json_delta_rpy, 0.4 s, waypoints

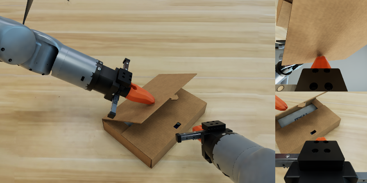R 249 -92 80, 76 20 -62, 22 -97 -4, 0. L 300 11 118, -4 -88 -48, 100 -5 0, 0. Camera -62 19 521, 69 4 -72, 4 -100 -1

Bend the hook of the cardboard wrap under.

{"right": {"position": {"x": 1.8, "y": 1.9, "z": 3.9}, "rotation": {"roll": 0.7, "pitch": 3.4, "yaw": -3.0}}, "left": {"position": {"x": -6.7, "y": -6.0, "z": -17.7}, "rotation": {"roll": 0.3, "pitch": 0.3, "yaw": -0.2}}}
